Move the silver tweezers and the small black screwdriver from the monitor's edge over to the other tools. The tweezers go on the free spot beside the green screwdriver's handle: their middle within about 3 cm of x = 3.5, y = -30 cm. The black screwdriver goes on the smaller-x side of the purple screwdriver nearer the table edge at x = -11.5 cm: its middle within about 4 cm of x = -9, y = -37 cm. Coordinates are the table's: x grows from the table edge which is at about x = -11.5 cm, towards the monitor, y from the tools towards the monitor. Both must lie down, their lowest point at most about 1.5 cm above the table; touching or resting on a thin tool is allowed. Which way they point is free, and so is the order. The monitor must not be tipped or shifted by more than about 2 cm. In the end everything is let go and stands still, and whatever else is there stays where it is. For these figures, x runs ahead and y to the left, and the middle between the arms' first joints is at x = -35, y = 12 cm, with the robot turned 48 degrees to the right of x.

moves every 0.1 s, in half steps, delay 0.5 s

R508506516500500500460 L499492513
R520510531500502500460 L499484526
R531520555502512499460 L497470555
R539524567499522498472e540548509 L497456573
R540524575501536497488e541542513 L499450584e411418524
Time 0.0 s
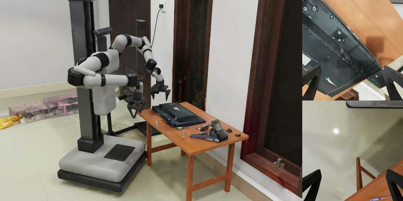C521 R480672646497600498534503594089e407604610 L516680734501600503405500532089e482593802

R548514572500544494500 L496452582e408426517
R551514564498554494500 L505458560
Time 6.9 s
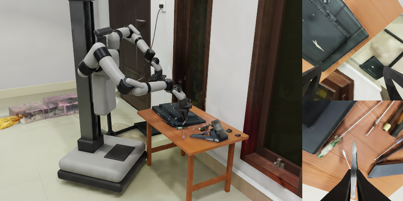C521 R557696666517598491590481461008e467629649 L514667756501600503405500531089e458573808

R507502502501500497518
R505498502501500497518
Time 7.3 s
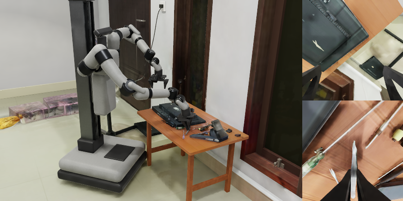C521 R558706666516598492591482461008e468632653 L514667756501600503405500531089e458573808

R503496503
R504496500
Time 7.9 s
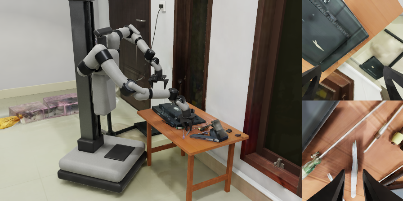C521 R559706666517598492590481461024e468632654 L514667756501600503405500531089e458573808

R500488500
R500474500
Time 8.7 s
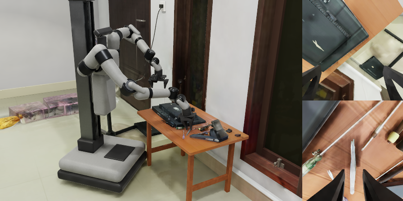C521 R559701667517598492590481461019e468631652 L514667756501600503405500531089e458573808

R428502537499444498500
R430504541500440496500
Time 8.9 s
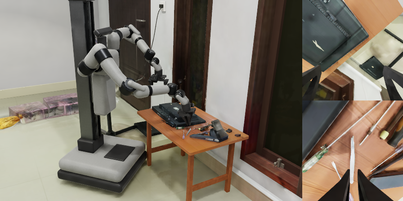C521 R557692671520598494592479468010e466628646 L514667756501600503405500531089e458573808

R430506543500440496500
R430508543500440496500
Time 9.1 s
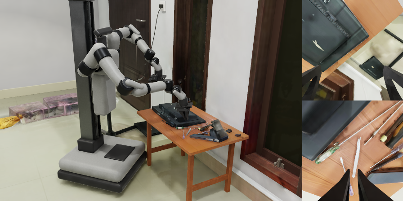C521 R552689674522598496595478477011e462627642 L514667756501600503405500531089e458573808

R431510544500446496500
R435508543500454496500
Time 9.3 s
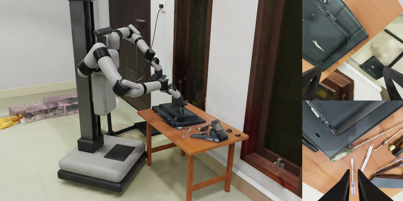C521 R545689679522597500597478497011e458626636 L514667756501600503405500531089e458573808

R442520545499470496500
R449532546499482498500
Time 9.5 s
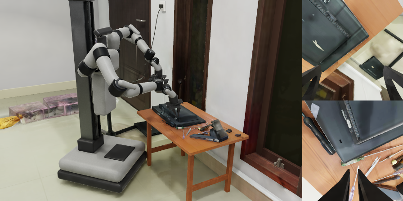C521 R539689683524597506595476519011e453625631 L514667756501600503405500531089e458573808

R471546536502492499500e495534510
R493552526e500542517
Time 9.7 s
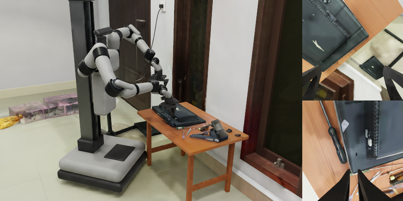C521 R531690688523597511589474538011e450624628 L514667756501600503405500531089e458573808

R497536516
R498512507
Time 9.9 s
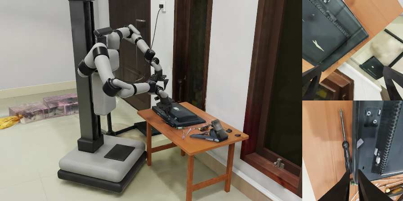C521 R525692693523596513583474549011e448623627 L514667756501600503405500531089e458573808

R501498504
R502498506
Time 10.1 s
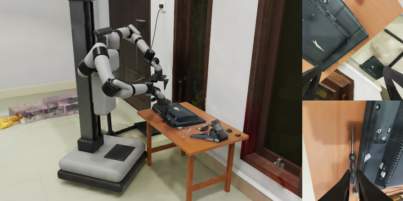C521 R522696696523596514581473552011e448626628 L514667756501600503405500531089e458573808

R500498506
R500498506
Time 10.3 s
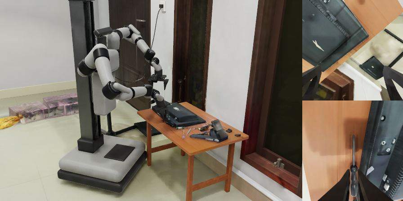C521 R522701697522597514582474551011e447628629 L514667756501600503405500531089e458573808

hold
hold
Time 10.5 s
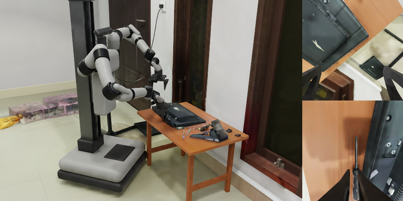C521 R522701697522597514582474551011e448629629 L514667756501600503405500531089e458573808

hold
hold
R501512504
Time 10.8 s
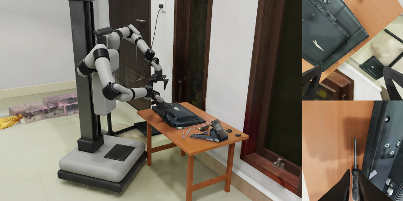C521 R522701697522596515582473551011e448629629 L514667756501600503405500531089e458573808

R503524508500496500500
R503530509
R500534506
R498526505
R498520505
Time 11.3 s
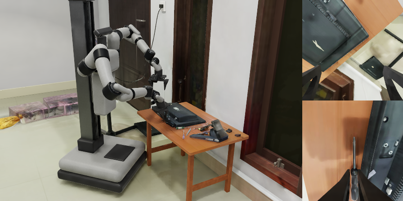C521 R523700698523596515581472552011e448629630 L514667756501600503405500531089e458573808

R496516501
R496514501
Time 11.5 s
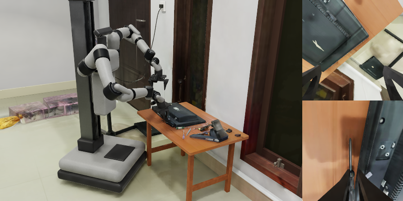C521 R524703699524596515580472553011e449630631 L514667756501600503405500531089e458573808

R494510500498500501489
R494508500498500501489
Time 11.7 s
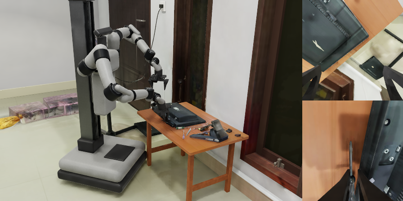C521 R524705699523596515580472553011e449631632 L514667756501600503405500531089e458573808

R494506502
R494506502
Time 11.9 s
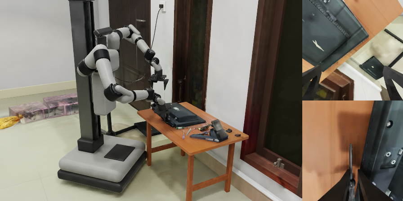C521 R524706699523596515580472553011e449632632 L514667756501600503405500531089e458573808

R494506502
R492492501
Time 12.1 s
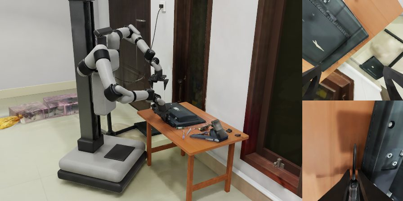C521 R524706699524596515580472553003e449632632 L514667756501600503405500531089e458573808

R489480500
R485460495
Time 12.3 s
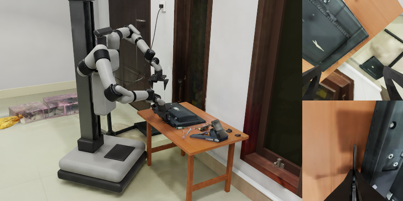C521 R524706699524596515580472553003e449632632 L514667756501600503405500531089e458573808

R486446486
R492466484
R498490488
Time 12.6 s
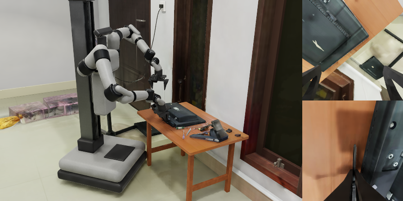C521 R524706699524596515580472553003e449632632 L514667756501600503405500531089e458573808

R499502492
R498502494
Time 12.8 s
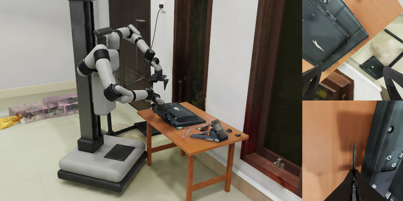C521 R523703700523596516579472554003e449630631 L514667756501600503405500531089e458573808

R498502494
R499502496
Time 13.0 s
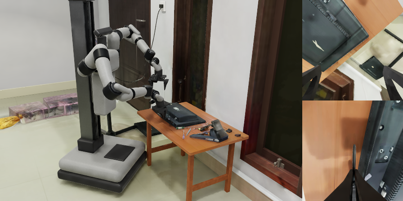C521 R522698700524596515579471555003e448628629 L514667756501600503405500531089e458573808

hold
hold
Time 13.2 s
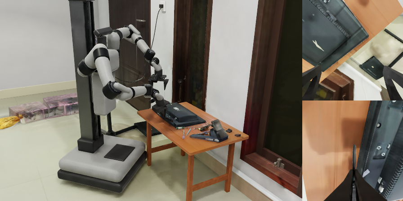C521 R522698699524596515579472555003e448628629 L514667756501600503405500531089e458573808

hold
R506498483
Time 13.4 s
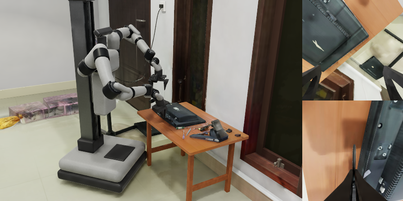C521 R521698699523596515579472554003e448628629 L514667756501600503405500531089e458573808

R513496465
R527494424500504500497
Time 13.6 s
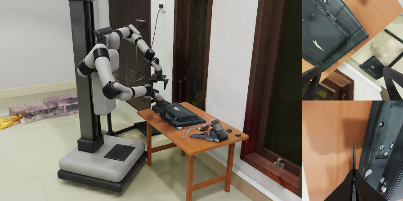C521 R521698699523596515579473554003e448627629 L514667756501600503405500531089e458573808

R534494396500506500497
R546492370499510496497
R547496366499512496497
R545500366499510498497
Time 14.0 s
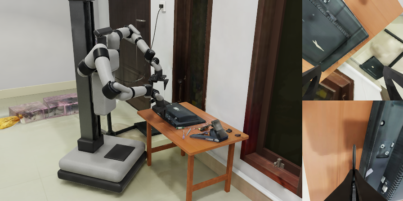C521 R522698696522596515580473554003e447627628 L514667756501600503405500531089e458573808

R545500366500508500497
R540514383
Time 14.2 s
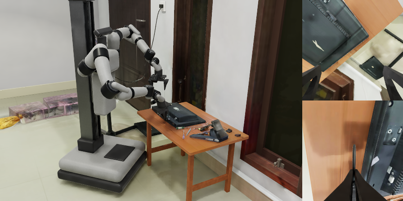C521 R525698686522596515581474552003e445625625 L514667756501600503405500531089e458573808

R536528401e512522509
R522536449e511530513
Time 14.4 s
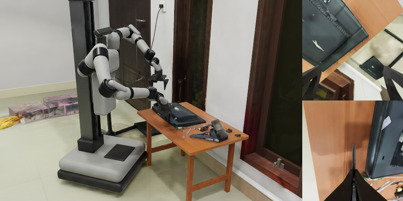C521 R530697673523596514583473549003e443622623 L514667756501600503405500531089e458573808

R510542486
R501534508
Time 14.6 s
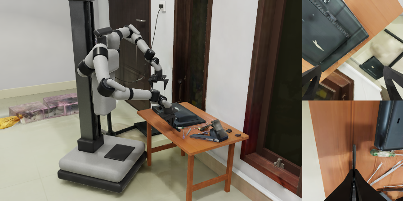C521 R535698655523597512585474545003e442621622 L514667756501600503405500531089e458573808

R505520509
R506506500501500497517
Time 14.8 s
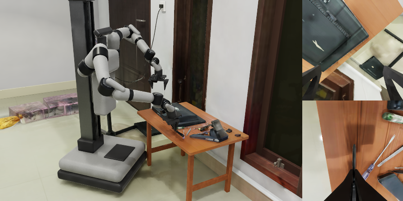C521 R539700644524596511586474544003e444623623 L514667756501600503405500531089e458573808

R504500499499500498517
R503498501499500498514
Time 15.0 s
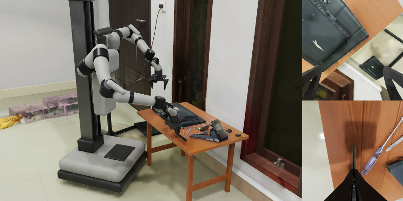C521 R539704643523597512586474544003e444625624 L514667756501600503405500531089e458573808

hold
hold
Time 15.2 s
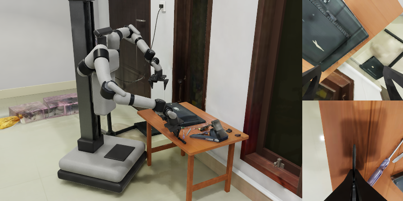C521 R539706644523596513585474545003e445626624 L514667756501600503405500531089e458573808

hold
R498486501
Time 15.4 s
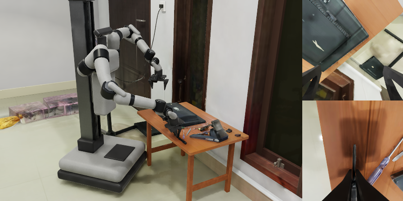C521 R539706644523596513586474545017e445626625 L514667756501600503405500531089e458573808

R493472498
R483446489
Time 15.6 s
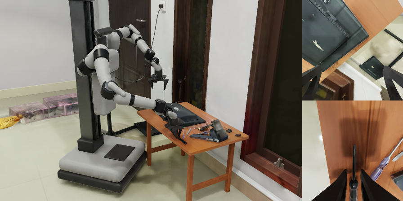C521 R539706644523596513586474544019e445626625 L514667756501600503405500531089e458573808

R472428481
R454406468
R437398457
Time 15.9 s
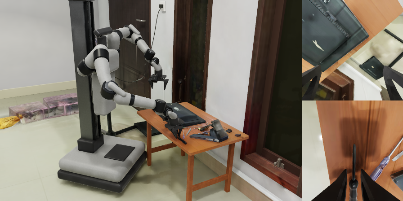C521 R539705644524596513585473545019e444625624 L514667756501600503405500531089e458573808

R436416453
R444440457
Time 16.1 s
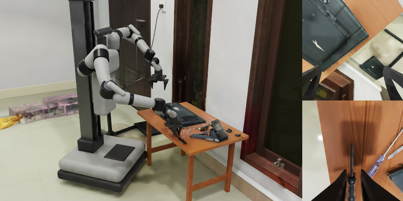C521 R538701644524596514585472544019e442623622 L514667756501600503405500531089e458573808

R466472478
R485494495
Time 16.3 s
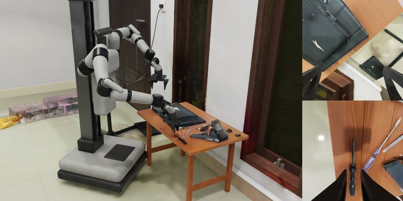C521 R533689642525596514585471545019e436615617 L514667756501600503405500531089e458573808

R496502506
R496502506
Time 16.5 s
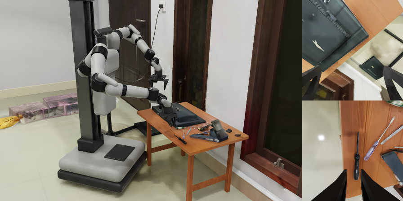C521 R529682638525596513585471545019e431610615 L514667756501600503405500531089e458573808

R498502505
hold
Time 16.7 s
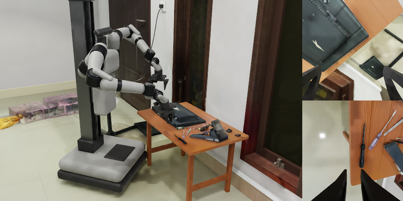C521 R525678635525596512585472544019e428606614 L514667756501600503405500531089e458573808

hold
hold
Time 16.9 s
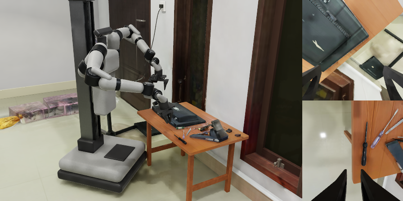C521 R525678635525596512585472544019e427605614 L514667756501600503405500531089e458573808

hold
hold
